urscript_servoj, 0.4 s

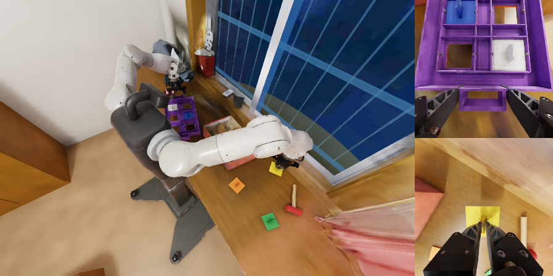R joints 30 -53 -92 -66 110 37 34, 434 -467 94, 0 0 -100, 29 -96 0, 8. L joints -26 -40 68 -66 -30 -41 -57, 414 404 93, -14 -21 -97, -83 56 0, 76. Camera -110 -435 913, 41 40 -82, 70 -71 0
servoj([0.5313, -0.9261, -1.6101, -1.1594, 1.9232, 0.6421, 0.5987]) # right
rq_move(231) # right
servoj([-0.4487, -0.7064, 1.1924, -1.1514, -0.5173, -0.7227, -0.9963]) # left
rq_move(20) # left

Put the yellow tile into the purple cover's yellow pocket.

rq_move(255) # right
servoj([-0.4244, -0.6970, 1.1826, -1.1255, -0.5369, -0.7156, -1.0129]) # left
rq_move(144) # left
